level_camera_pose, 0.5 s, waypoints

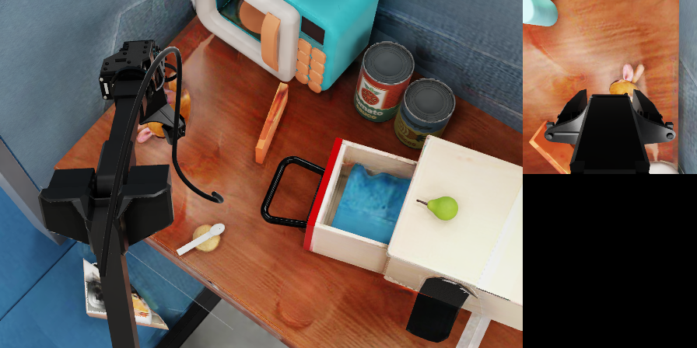R -135 856 464, 3 100 -1, -67 3 74, 53. Camera 915, 0 91 41, 100 0 0
R466714366503600499433503574053

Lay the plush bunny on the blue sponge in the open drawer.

R462716368501600500431500572053
